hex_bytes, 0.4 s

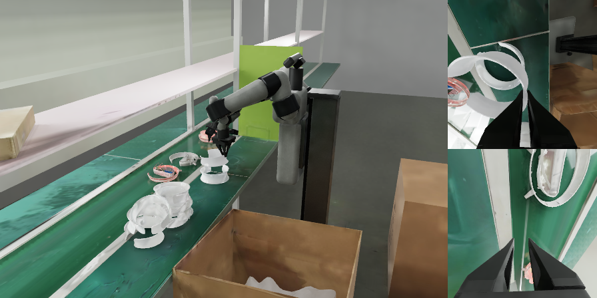R -69 736 2151, -28 95 11, -90 -30 32, 26. L 4 686 1800, 6 100 -1, 85 -5 -52, 8. Camera 829, 0 34 94, 100 0 0

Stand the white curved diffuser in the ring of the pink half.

800800800800800800B5E7D779E80380A7FE805F79
